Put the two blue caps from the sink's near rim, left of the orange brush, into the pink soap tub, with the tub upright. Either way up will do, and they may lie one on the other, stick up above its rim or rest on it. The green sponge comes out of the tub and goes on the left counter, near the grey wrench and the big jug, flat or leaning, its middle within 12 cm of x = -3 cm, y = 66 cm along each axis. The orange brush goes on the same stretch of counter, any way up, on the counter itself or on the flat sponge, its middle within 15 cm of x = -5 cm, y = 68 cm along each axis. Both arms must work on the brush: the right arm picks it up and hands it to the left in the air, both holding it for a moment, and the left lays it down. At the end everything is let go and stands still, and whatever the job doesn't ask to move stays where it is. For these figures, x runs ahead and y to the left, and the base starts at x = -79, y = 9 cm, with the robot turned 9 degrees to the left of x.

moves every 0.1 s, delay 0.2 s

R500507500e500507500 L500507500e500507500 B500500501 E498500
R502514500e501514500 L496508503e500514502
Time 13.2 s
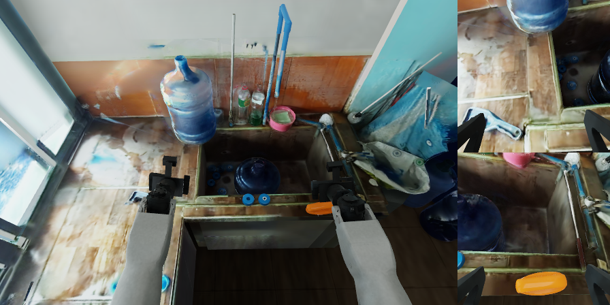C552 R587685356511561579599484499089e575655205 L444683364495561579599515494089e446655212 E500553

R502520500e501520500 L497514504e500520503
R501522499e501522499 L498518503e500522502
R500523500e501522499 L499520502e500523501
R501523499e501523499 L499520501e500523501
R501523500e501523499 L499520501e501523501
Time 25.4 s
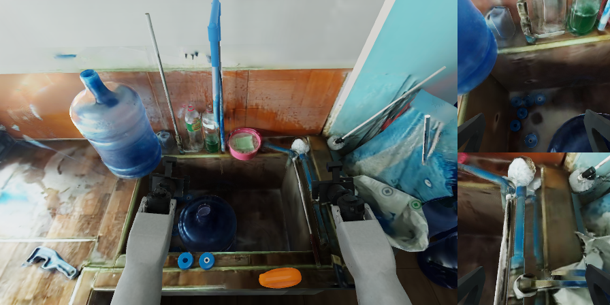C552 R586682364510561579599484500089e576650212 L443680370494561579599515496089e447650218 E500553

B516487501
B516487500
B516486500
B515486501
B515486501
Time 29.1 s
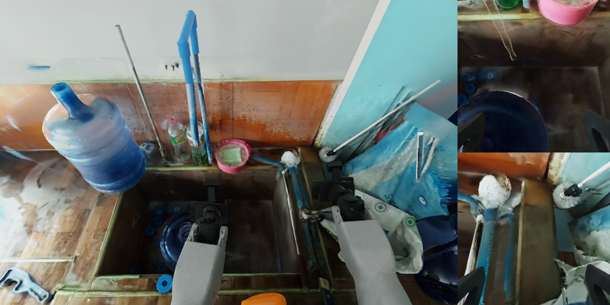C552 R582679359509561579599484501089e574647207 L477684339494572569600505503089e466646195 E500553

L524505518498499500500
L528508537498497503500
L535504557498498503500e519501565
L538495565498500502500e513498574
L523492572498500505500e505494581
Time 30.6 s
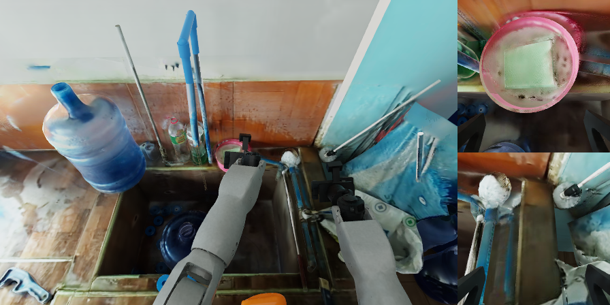C552 R582679359509561579599484501089e574647207 L502689395484576563598518504089e475634258 E500553

L487508520500498503500e497486524
L488502508
L494502500
L496505498
L496504498
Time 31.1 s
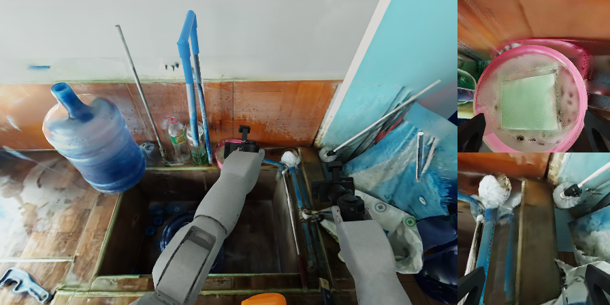C552 R582679359509561579599484501089e574647207 L500691405481575564598520505089e475627271 E500553

L496503499
L496503499
L497502500
L498502500
hold
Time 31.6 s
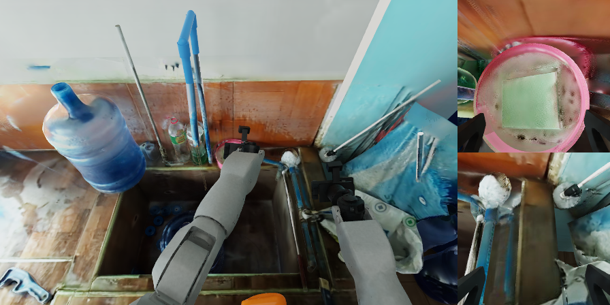C552 R582679359509561579599484501089e574647207 L500691405481575564598521506089e475627270 E500553

hold
hold
L498505507
L495509515500499499500
L494513519499498499500
L496505525501498500500
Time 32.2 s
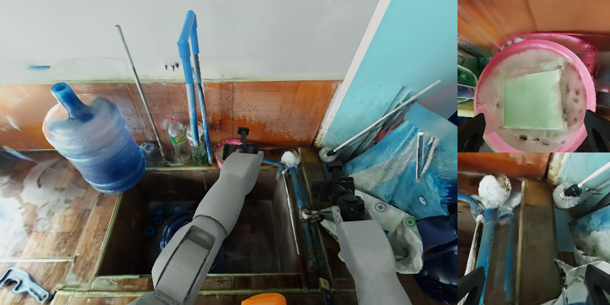C552 R582679359509561579599484501089e574647207 L497697405479576562597522506089e475625273 E500553

L504503519
L507506510
L506509503
L504512498
L501510498e499495506
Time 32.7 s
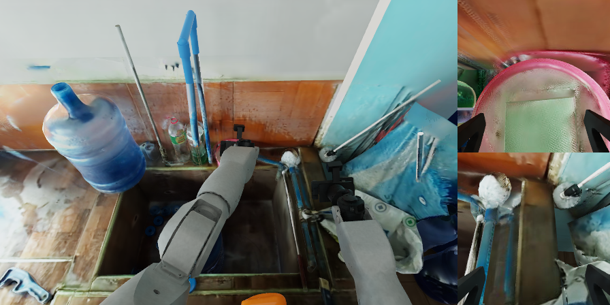C552 R582679359509561579599484501089e574647207 L495699413478574563597521509089e478616283 E500553

L501506500e497497505
L493502501500500499500
L488502500500499497500
L487503501500499495500
L490508498500500493500
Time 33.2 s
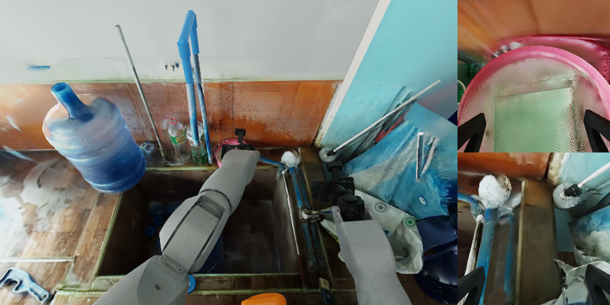C552 R582679359509561579599484501089e574647207 L495701413480575564598519508089e477615283 E500553

L495508497500500491500
L495508497500500489500
L496507498501500490500
L496506499501500492500
L497504499501499496495
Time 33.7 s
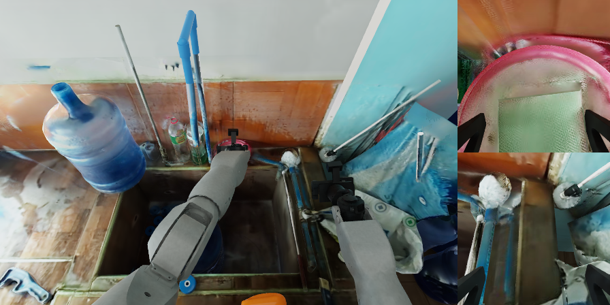C552 R582679359509561579599484501089e574647207 L493704412492577563600504507089e472619281 E500553

L499502500500499498495
L501501501500500500490e494500502
L501500501500500500490e494500502
L497500501500500501490
L497500501500500499490
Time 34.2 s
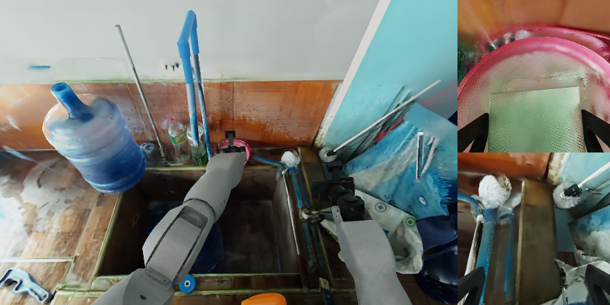C552 R582679359509561579599484501089e574647207 L494706411494577564600500508076e470620280 E500553

L501501500500501500490
L501501500500500500490
L501500501500500500495
L501501500500500500495
L501501500500500500495
